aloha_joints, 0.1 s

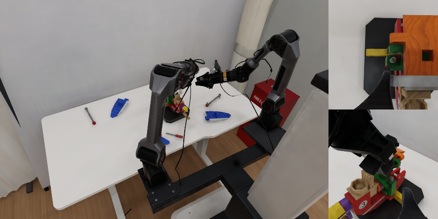R joints 9 94 -26 -49 -52 19, 329 -119 216, 61 71 -35, 76 -65 1, 35. L joints -53 115 -83 36 49 -77, 352 6 188, 50 2 -87, 7 -100 1, 74. Camera -392 449 840, 66 -33 -68, -45 -89 0
[-0.917, 2.000, -1.449, 0.636, 0.854, -1.352, 0.74, 0.152, 1.649, -0.456, -0.859, -0.913, 0.326, 0.35]

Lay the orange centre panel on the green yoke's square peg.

[-0.914, 2.015, -1.445, 0.636, 0.849, -1.357, 0.63, 0.152, 1.649, -0.456, -0.859, -0.913, 0.326, 0.33]
